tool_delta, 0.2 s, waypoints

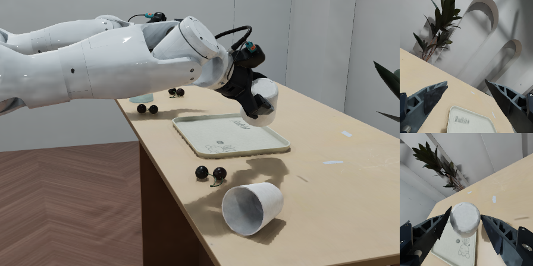R 132 230 1030, 61 42 68, 35 62 -70, 62. L 4 181 1439, 100 3 8, 8 -60 -80, 80. Camera 387, 0 30 96, 100 0 0

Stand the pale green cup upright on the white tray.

R475450504522504537478 L466546480491492467500
